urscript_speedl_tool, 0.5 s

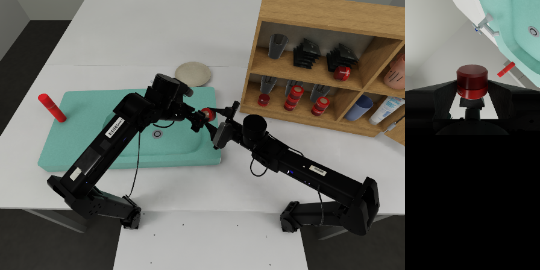R 19 605 470, -76 9 64, -38 74 -55, 46. L -11 579 453, 65 65 40, -66 20 73, 69. Camera 837, 0 84 54, 100 0 0

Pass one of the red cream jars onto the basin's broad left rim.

speedl(in_tool([0.000, 0.000, 0.000, 0.00, 0.00, 0.00]), a=5) # right
rq_move(154) # right
speedl(in_tool([0.001, 0.000, 0.053, 0.01, -0.01, -0.01]), a=5) # left
rq_move(154) # left
